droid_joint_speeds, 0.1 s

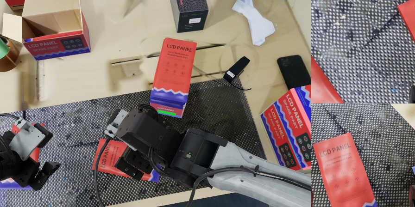R joints 59 107 86 -35 4 0, 259 98 142, 35 44 -83, 83 -55 6, 97. L joints 21 74 45 -46 24 58, 254 334 92, 36 -30 -89, -64 -77 0, 97. Camera 108 56 747, 37 -2 -93, -7 -100 0

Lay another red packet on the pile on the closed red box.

[-0.12, 0.30, -0.44, 0.76, -0.42, -0.37, 0.00, 0.79, 0.04, -0.18, 0.56, 0.05, -0.56, 0.00]
